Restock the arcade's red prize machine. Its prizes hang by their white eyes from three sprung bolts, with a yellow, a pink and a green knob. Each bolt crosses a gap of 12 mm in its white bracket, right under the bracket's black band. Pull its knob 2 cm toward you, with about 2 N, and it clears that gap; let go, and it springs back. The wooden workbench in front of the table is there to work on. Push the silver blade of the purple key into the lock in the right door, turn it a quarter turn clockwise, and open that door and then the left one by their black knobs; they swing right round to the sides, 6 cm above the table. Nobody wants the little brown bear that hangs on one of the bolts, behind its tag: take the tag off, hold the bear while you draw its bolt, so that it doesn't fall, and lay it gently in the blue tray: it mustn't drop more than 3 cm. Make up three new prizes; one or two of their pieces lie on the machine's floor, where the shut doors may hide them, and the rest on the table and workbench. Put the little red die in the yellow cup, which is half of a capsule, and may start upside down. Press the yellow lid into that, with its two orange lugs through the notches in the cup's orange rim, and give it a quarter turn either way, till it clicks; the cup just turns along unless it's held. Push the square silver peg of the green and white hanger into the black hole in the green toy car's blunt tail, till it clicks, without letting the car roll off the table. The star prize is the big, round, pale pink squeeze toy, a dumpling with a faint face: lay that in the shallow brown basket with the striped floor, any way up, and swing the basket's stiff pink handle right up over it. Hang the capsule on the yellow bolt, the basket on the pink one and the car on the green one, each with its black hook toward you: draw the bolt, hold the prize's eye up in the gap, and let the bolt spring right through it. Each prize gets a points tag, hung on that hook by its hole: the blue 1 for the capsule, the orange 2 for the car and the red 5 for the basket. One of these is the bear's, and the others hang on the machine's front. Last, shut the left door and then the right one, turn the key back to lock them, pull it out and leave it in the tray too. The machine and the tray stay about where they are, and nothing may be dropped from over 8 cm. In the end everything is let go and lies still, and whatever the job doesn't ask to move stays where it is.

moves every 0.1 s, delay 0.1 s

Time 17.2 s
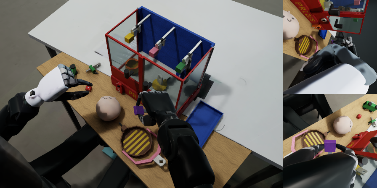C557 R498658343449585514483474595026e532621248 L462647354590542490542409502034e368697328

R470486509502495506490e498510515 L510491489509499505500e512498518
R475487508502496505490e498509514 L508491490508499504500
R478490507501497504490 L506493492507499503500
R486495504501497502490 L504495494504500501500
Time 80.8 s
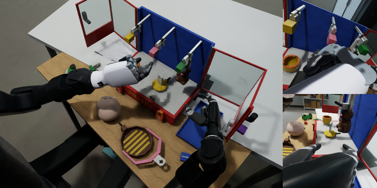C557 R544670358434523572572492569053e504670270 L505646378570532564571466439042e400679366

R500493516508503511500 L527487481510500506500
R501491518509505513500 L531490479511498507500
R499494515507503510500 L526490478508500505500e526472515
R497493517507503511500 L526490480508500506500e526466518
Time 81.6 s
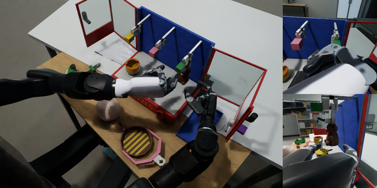C557 R544666369440489579579502561053e499670281 L523643367562529573577495437042e417663373

R493494513503501504500 L512498500504500503500e511473514
R491495512502499502500 L509494505504500500500
R493496511 L507495510
R494496510e492499511 L507501509e503487507
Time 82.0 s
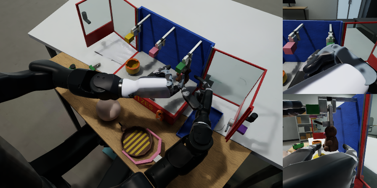C557 R542664374441484579580504560053e496669285 L527643367561527574577499437042e421656375

R493497509e492499510 L506500506e503487507
R493495508 L505498507
R494496507 L504498507
R495497506 L505501506
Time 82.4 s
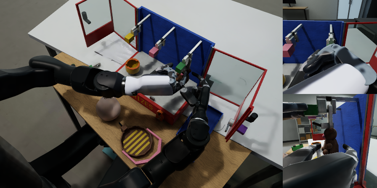C557 R540664376441483579580504560053e494669288 L529644369561527575578499437042e422654377

R495497507 L505501506
R496498506 L504500504
R498498503 L503499500
L502498499e502493503
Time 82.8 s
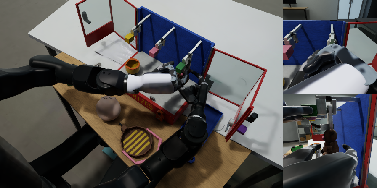C557 R538663378441483579580504560053e494669289 L530645372560527575578499437042e422653377

L501498499e502493503
L501497500
L501497501
hold
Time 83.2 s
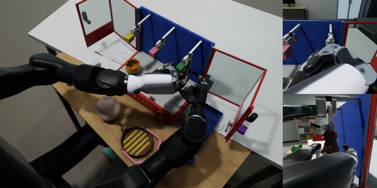C557 R538663378441483579580504560053e494669289 L531644371561527574577499437042e423652377

hold
R500500500500501500460 L500500500500500500470
R500500500500500500460 L500501500500500500470
R499501500500500500467 L500501500500500500488
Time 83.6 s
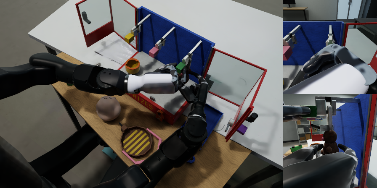C557 R538663379442483579580504560034e494669289 L531644371561527574577499436022e423652377

R500501500500500500472 L499501502500499500494
R499501500500500500472 L499501502500499500494
R500500500500500501472 L499501502500499500494
hold
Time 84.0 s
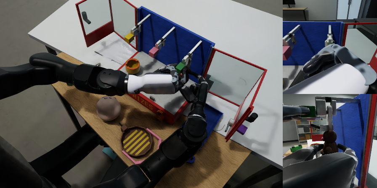C557 R538662379442483580580504560033e493669289 L531644371561527574577500436019e423651377

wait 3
L497499496
L493499492
L491499489
L490499488
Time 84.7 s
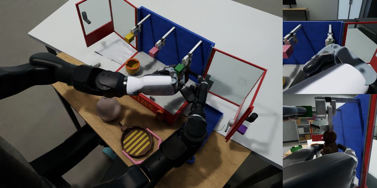C557 R538663379442483580580504560033e493669289 L530644369560527575578500437019e423651378

R500506500 L494499493
R500510500 L498499497e499495505
R500511500 L498499498e499493505
R500506500 L498497499
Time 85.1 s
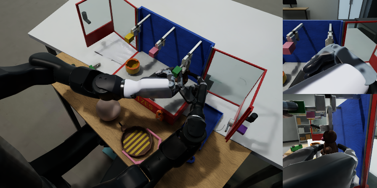C557 R538665379441483579580504560033e493669289 L528644367560527575578500438019e422652378

R501505499 L498497499
R501505499 L498498499
R501507500 L499498499
R502507500 L499498499
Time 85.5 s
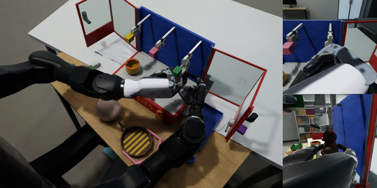C557 R538667379441484579580504560033e493669289 L528644367560527575578500438019e422651379

R501506499 L498498499
R502502499 L498498499
R502499499 L498498499e499495504
R502498499 L499498499e499495504
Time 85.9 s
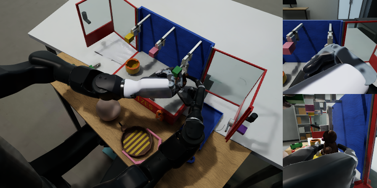C557 R537669379441484579580504560033e493669289 L528644367560527575578500438019e422650379

R502498499 L499497499
R502498499 L499498499
R502498500 L499498499
R502498500 L499498499
L499498499
L499498499
L499498499
L499498499
L499498499
L499498499
L499498498500501500523
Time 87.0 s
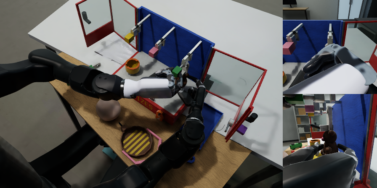C557 R538669379441483579580504560033e493669289 L528644367560527575578500437019e422649379

L499498499500501500523
L499499498500501500511
L500500497
L501500496
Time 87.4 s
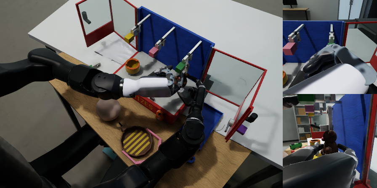C557 R538669379441483579580504560033e493669289 L527643368560526575578500438032e422649380

L501500498
L501500498
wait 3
R492500490 L495499495
R484500480 L491497489
R479504473500499499490 L487494483
R478506471 L484494480
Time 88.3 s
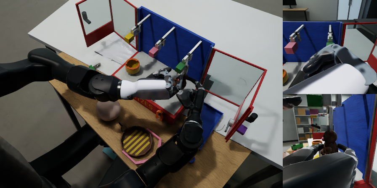C557 R535667375442483580580503559033e490673286 L526642364561526575578500437032e421649380

R495509470499501497490 L481493489
R510512468500503496490 L480492500500501500500e488488516
R515513472499503497490 L482493508e487484518
R519513477495506503490 L481491518
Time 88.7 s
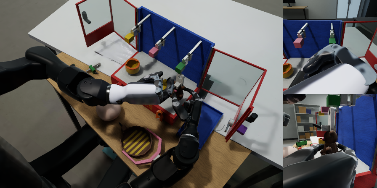C557 R534670364443484580581500558032e486679280 L518641360561528574577500436032e418649383

R518512482491508509490 L479484524
R515509487489509511490 L477485530
R513507490488509510490 L477485531
R501493504495509515490 L477485531e471479522
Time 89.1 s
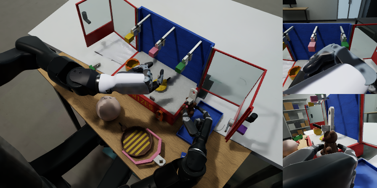C557 R544680353456496590588518544032e483679282 L511637368561528574577500436032e411644390

R494486514496507513490 L477485531e470477521
R498485511494507511490 L476484531
R501488507492507510490 L476485531
R502487505492508509490 L476486530
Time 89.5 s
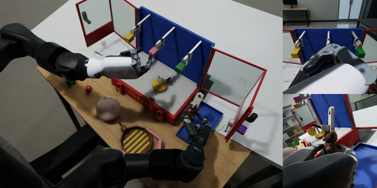C557 R545683351468503595587541528032e476667304 L503632378561528574577500436032e400637397

R502488503491508509490 L477485529
R501488503491508509490 L481488524
R502487503491508508490 L484490520
R503487502491509508490 L491494511
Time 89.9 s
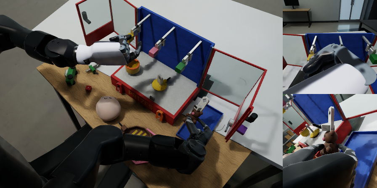C557 R546684348480517596582556507032e476653315 L495628387561527574577500436032e391633401

R503488501490509507490 L496496505
R503487501490509507490 L499498501
R503487501490510507490e504442519
R502487503490509507490
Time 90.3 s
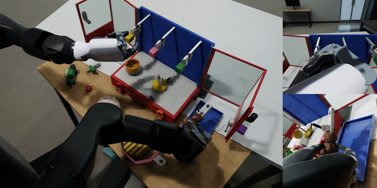C557 R546686344490535593573566483032e477637323 L494627389561527575578501437032e388632402

R504484504490508506490
R505485503490508506490
R505487503490508506490
R506491506495506504490
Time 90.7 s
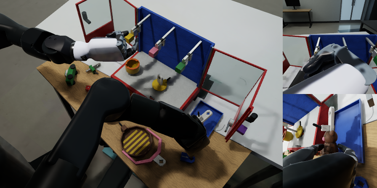C557 R545689341496554584563567460032e481616326 L494627389561527575578500437032e388632402

R507495509501504502490e521474489
R505500502
R502505500
R502509498
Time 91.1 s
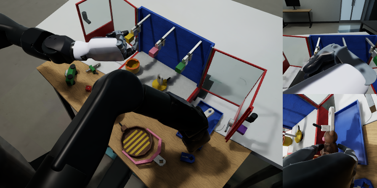C557 R547687343499556583559568456032e487604323 L494627389561527575578500437032e388632402

R500511498
R500510498e506503497
R500507499e506500497
R501505500
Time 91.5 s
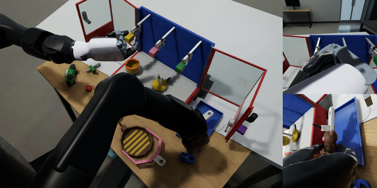C557 R546691343499556583559568456032e489606322 L494627389561527575578500437032e388632402

R502506499
R501508498
R500507498
R500503499
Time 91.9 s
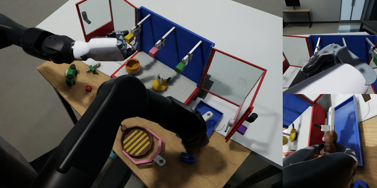C557 R547693343498556583559567456032e490607322 L494627389561527575578500437032e388632402

hold
hold
hold
R501500500499500500524
R501500500499500500524
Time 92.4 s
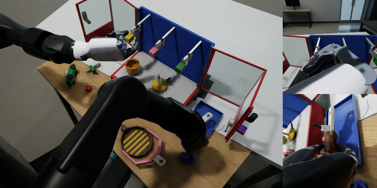C557 R547694343498556583559567455033e490608322 L494627389561527575578500437032e388632402

R500500499500500500514
R500500498500500501505
hold
hold
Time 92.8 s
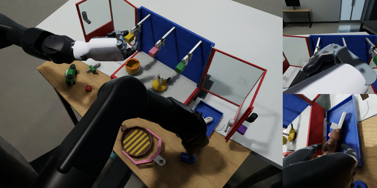C557 R547694343499556583559567455046e490607322 L494627389561527575578500437032e388632402

hold
hold
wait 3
R500487493500500500507 L497502502498500502493
R500474486500500500507 L494503505497501503493
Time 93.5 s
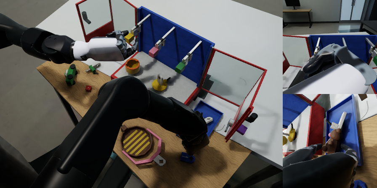C557 R546694342498556583558568456047e490607322 L494627389561528574578500437032e388632402

R503478488 L495500505
R497477489 L492501507498501503500
R485478484 L489504508496502505500
R483480481 L489503510497501505500
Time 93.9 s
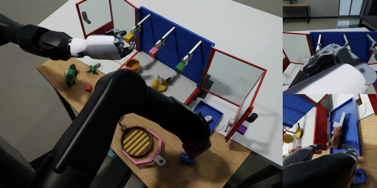C557 R545687336498556583558569455050e489601322 L491628390561534571576500435031e385630403

R493486485500496494500 L486504513496500506500
R502493483500492490500 L482506514494502508500
R510503481499489488500 L479506516493502508500
R515511480498488487500e499534504 L478505519494500508500
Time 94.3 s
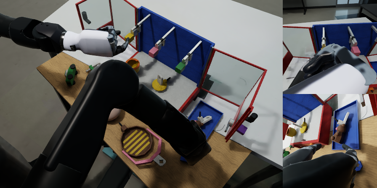C557 R544681331497555584568563462050e485598323 L486630393560546565573501431031e378626404

R517517480497488487500e500546504 L478506519494500508500
R516522478496488486500 L478506518493501508500e476478501
R514523479496488487500 L477507518493500508500e476477500
R514521479496488486500e503548495 L476505519494500508500
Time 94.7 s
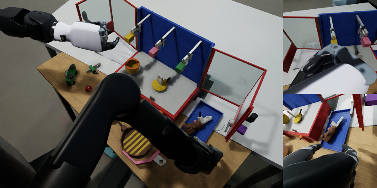C557 R551684325493557582585546475050e486611324 L478634397557560557570501429031e369620404

R513518481497489485500e498551495 L476505518494500508500
R508522480494489485500 L476507519494500508500
R504521482495490486500 L476508518493500508500
R502521483494490485500 L475508517492500508500e482478496
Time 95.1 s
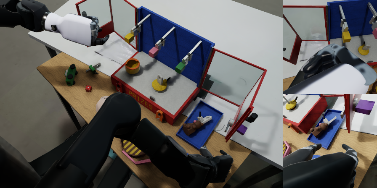C557 R559686320496559581597523488050e485630321 L470636402551571549568501427031e361614404

R494523485493489486500 L475508517493500508500e484475496
R490522487494488486500 L475505518494499508500
R484520492495487487500 L475503517493499508500
R480520493496487489500 L474505516493500508500
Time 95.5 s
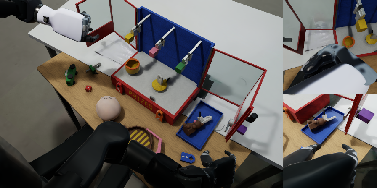C557 R560687319499562579600498503050e478654313 L460640407543582538567500426031e355607403

R478515497496486489500 L474507516493499508500e489482495
R478511499495486489500 L474507515492499507500e491481495
R476508504495486489500 L474504515493499507500
R474506508496485489500e480534465 L474503515493499507500
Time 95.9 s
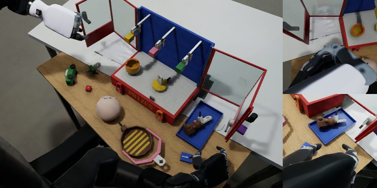C557 R554687321495564577595480523050e471671302 L450644411533590527566498425031e352601401

R472505512496484489500e481530465 L474503514493499508500
R472506512495485489500 L477500514495499508500e507465494
R472503514496486489500 L484494512497500505500
R472499518497485488500 L490492509499500503500
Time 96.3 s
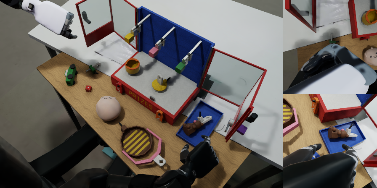C557 R543686329489568572583467544051e464681291 L439648416522596516567497426031e352592399

R482501510498491492500e494515472 L497494504
R483501509498491492500 L500498501e509486498
R479498514498488490500 Le510487498
R483496513499491492500 L502498500
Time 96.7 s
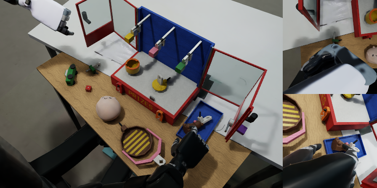C557 R535685335487572568570458558051e462686283 L437647417520597515568497427031e354587398

R482496514499491492500 L503496499
R478494519500488490500e504508478 L502498499
R481496516500490492500e507507478 L499502500e509489498
R483499513499491492500 Le510488498
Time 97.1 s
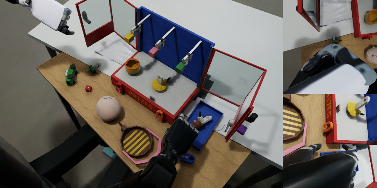C557 R527682343486574566555450567051e462688277 L438646417521597516567497426031e355585398

R479497517499489490500 L501498500
R480496517500490492500e510503485 L502496500
R479497517500489492500e512502484
R478499517499488490500 L499502500
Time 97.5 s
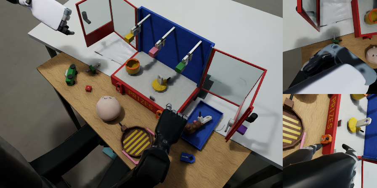C557 R519680350486576564540445574051e465689272 L438646417520597516567498426031e357582397

R481498515500490492500 L499501501
R479496517500490492500e515499490
R476495521500488489500e520498491
R481497516500490491500
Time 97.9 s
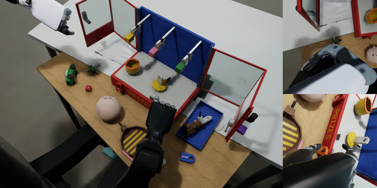C557 R510680357485578561522442579051e469689269 L438646417520597516567498426031e357582397

R482496516500490491500
R476494521501487489500e521494500
R478494520501489492500e524493498
R481495518500490491500
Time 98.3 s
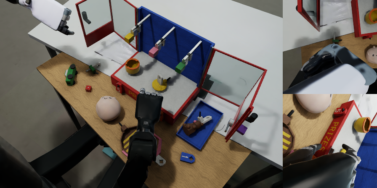C557 R501679364486580559502441581051e474688268 L438646417520597516567498426031e357582397

R478495520501488489500
R478494518502489491500e521490505
R476494519501489492500e525488506
R476496520500487489500
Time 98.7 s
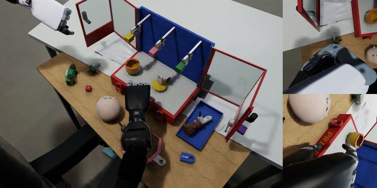C557 R492678371487581557484441579051e481685270 L438646417520597516567498426031e357582397

R481495516501490491500
R479493517502489491500
R472494521502487490500e523481516
R477495517501489492500e525480513
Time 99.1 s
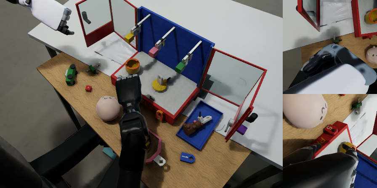C557 R484678378489582556466444576051e487681274 L438646417520597516567498426031e357582397

R480493517501489491500
R478494520502488490500
R476495517502490491500e515480519
R471494518502489492500e516476522
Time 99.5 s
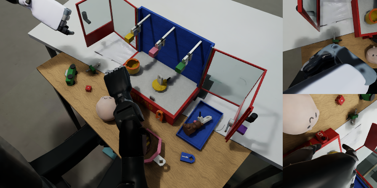C557 R475678385491583555448449569051e493674280 L438646417520597516567498426031e357582397

R470495519502486489500
R480494516502490491500
R475494516502489491500
R467496518502486490500e505471530
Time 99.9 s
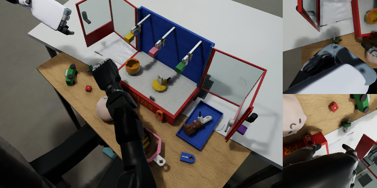C557 R466677391494583555433456560051e497666289 L438646417520597516567498426031e357582397

R472496515501489492500e508471526
R475493516502489490500
R470494518503487489500
R474496514502489492500
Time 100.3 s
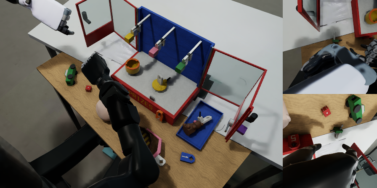C557 R457678397496583555420464548051e498657298 L438646417520597516567498426031e357582397

R469495513502489493500e494471528
R466497515502487490500e491465532
R475496514502489490500
R474492513502490492500
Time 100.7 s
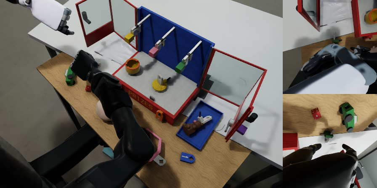C557 R446679401498583556410474535051e495648308 L438646417520597516567498426031e357582397

R475497510501491492500
R475499508501492493500e486474522
R477497507501492495500e488473519
R487495506501494494500
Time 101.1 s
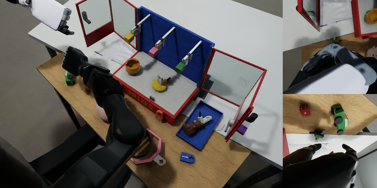C557 R438679405499583556405482525051e490641315 L438646417520597516567498426031e357582397

R490495506501496496500
R488498503501496497500
R487500502500496497500e491483510
R488499502500496497500e491480511
